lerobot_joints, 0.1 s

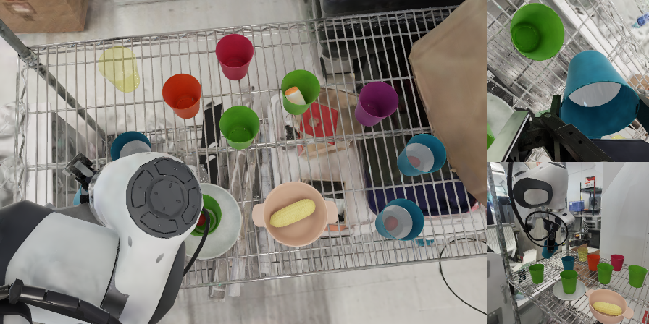R joints 4 34 11 -107 38 154 22, 676 203 177, 21 42 -88, 63 63 45, 75. Camera 531 -2 855, 25 -2 -97, -8 -100 0
{"j1.pos": 3.6, "j2.pos": 33.7, "j3.pos": 10.6, "j4.pos": -107.4, "j5.pos": 37.8, "j6.pos": 153.9, "j7.pos": 21.7, "grip.pos": 84}

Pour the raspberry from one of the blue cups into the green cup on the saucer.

{"j1.pos": 5.2, "j2.pos": 37.9, "j3.pos": 11.0, "j4.pos": -101.4, "j5.pos": 31.6, "j6.pos": 150.9, "j7.pos": 14.7, "grip.pos": 39}
